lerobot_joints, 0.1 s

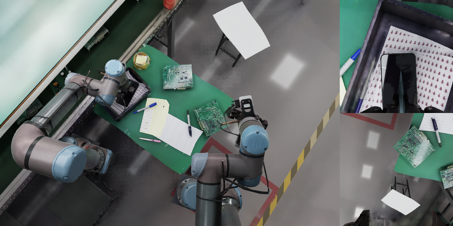R joints -72 -54 -111 -77 82 17, 379 -376 423, 49 -1 -87, 2 100 0, 88. L joints -88 -87 -131 -52 90 12, 390 194 85, 1 0 -100, 16 99 0, 8. Camera 65 -165 1467, 20 7 -98, 34 -94 1
{"right_j1.pos": -72.4, "right_j2.pos": -54.0, "right_j3.pos": -111.5, "right_j4.pos": -76.6, "right_j5.pos": 81.6, "right_j6.pos": 17.2, "right_grip.pos": 100, "left_j1.pos": -88.2, "left_j2.pos": -86.6, "left_j3.pos": -131.0, "left_j4.pos": -52.4, "left_j5.pos": 90.2, "left_j6.pos": 11.5, "left_grip.pos": 9}

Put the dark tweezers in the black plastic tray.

{"right_j1.pos": -72.4, "right_j2.pos": -54.0, "right_j3.pos": -111.5, "right_j4.pos": -76.6, "right_j5.pos": 81.6, "right_j6.pos": 17.2, "right_grip.pos": 100, "left_j1.pos": -88.2, "left_j2.pos": -89.2, "left_j3.pos": -132.7, "left_j4.pos": -48.3, "left_j5.pos": 90.2, "left_j6.pos": 11.5, "left_grip.pos": 0}
